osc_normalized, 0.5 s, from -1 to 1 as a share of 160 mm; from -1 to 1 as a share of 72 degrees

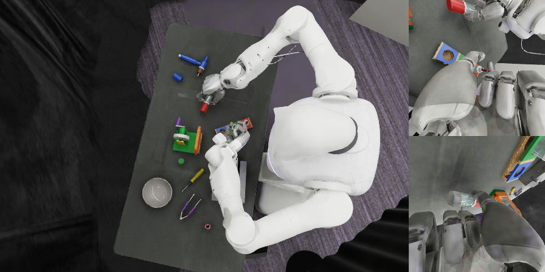R 444 -207 47, 9 33 -94, -96 28 0, 26, tips -50 -72 198, -49 -107 196, -28 -72 101, -7 -73 95, 13 -82 86. L 304 -97 136, 24 -91 -33, -95 -29 11, 18, tips -45 76 193, -45 102 192, -26 75 101, -7 77 96, 12 80 85. Camera 393 244 1402, 3 -20 -98, -99 -14 0

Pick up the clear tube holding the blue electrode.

[0.001, 0.002, -0.058, 0.000, 0.000, 0.000, 0.74, 0.000, 0.000, 0.000, 0.000, 0.000, 0.000, 0.000, 0.000, 0.000, 0.000, 0.000, 0.000, 0.000, 0.000, 0.000, 0.000, 0.000, 0.000, 0.000, 0.000, 0.000, 0.58, 0.000, 0.000, 0.000, 0.000, 0.000, 0.000, 0.000, 0.000, 0.000, 0.000, 0.000, 0.000, 0.000, 0.000, 0.000]
